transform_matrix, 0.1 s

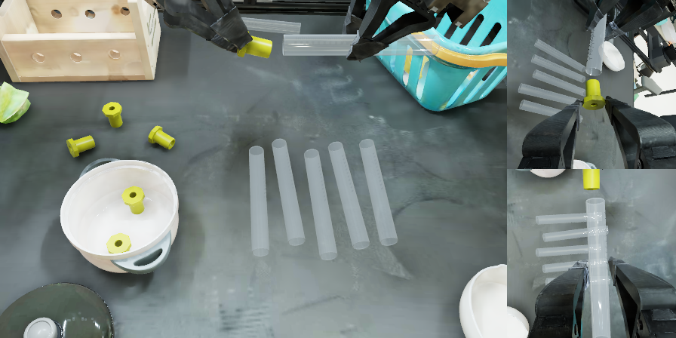R 76 -98 187, -1 49 -87, 100 2 0, 18. L 72 12 189, -29 -81 -51, -71 -18 69, 22. Camera -266 1 426, 62 -2 -78, 0 -100 2
right matrix: -0.019 1.000 -0.012 0.076 0.871 0.023 0.491 -0.098 0.491 -0.001 -0.871 0.187; gripper: 0.018
left matrix: 0.644 -0.706 -0.294 0.072 -0.563 -0.177 -0.807 0.012 0.518 0.686 -0.512 0.189; gripper: 0.022

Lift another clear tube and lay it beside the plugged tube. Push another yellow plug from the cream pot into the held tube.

right gripper: 0.000
left matrix: 0.643 -0.708 -0.293 0.075 -0.562 -0.177 -0.808 0.009 0.520 0.684 -0.512 0.189; gripper: 0.000
